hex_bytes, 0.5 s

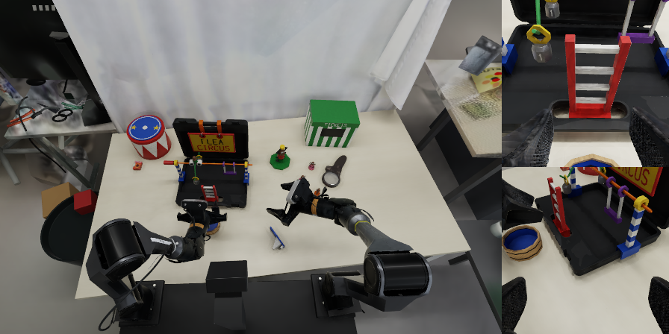R 91 780 380, -75 50 43, 50 1 87, 94. L -157 856 394, 5 51 86, 100 -6 -3, 60. Camera 950, 0 84 54, 100 0 0

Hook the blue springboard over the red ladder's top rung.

74F7A680465E7DCA180A296B5ED6336966CF7E7626
